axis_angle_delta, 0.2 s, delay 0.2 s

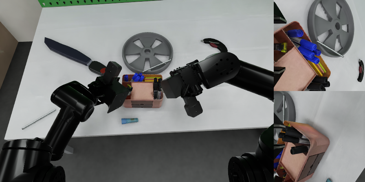R 363 -107 176, 41 25 -88, -47 88 3, 28. L 413 74 124, 53 -50 -69, -69 -73 0, 74. Camera -1 -1 857, 46 2 -89, -3 -100 -4

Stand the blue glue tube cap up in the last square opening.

right position: 0.0 0.0 0.0; gripper: 3.0
left position: -5.8 2.9 0.8; rotation: 0.04 0.01 -1.00 15.1; gripper: 7.5
